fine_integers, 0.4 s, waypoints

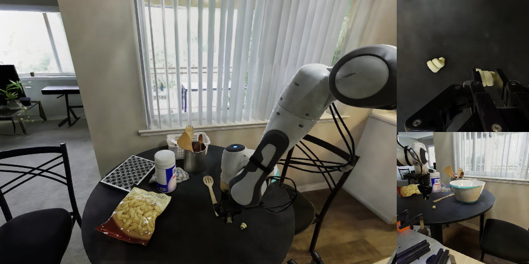R 424 227 69, -1 -2 -100, 10 100 -2, 22. Camera -89 521 736, 87 -26 -42, -28 -96 2
42358,22653,6915,-1524,-31327,306,2248

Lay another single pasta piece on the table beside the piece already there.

41667,24377,3778,-1589,-31500,60,342
